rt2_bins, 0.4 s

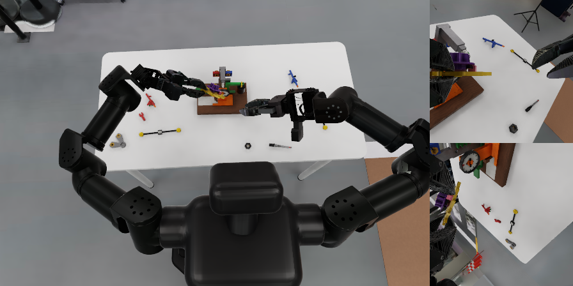R 425 -50 254, 22 80 -56, -63 55 55, 44. L 509 96 234, 11 -77 -63, -71 39 -59, 6. Camera -24 57 1250, 30 0 -95, -2 -100 -1

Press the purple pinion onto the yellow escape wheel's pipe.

0 128 128 128 128 128 128 135 152 142 121 128 166 143 255
